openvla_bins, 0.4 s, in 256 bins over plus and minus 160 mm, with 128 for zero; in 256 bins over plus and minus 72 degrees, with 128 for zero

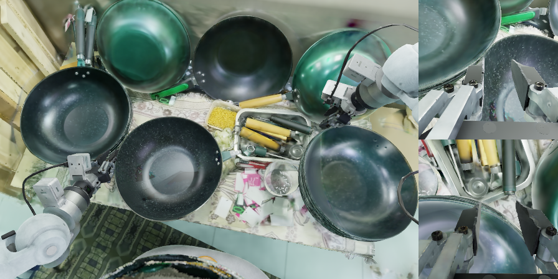R 324 -55 825, -19 25 95, 49 -82 31, 35. L -274 35 825, 20 -55 81, 96 -4 -27, 27. Camera 939, 0 -39 -92

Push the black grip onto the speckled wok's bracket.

109 124 195 123 129 121 96 116 156 144 127 130 115 71
